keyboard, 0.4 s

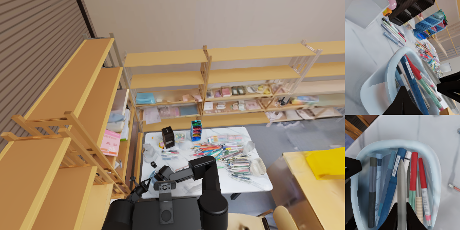R -121 1097 417, -27 94 22, 65 1 76, 10. L -202 1125 401, 52 31 79, 59 -80 -7, 0. Camera 1252, -2 74 67, 100 3 0

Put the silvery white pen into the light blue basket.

R> a3 f8 w2 x6
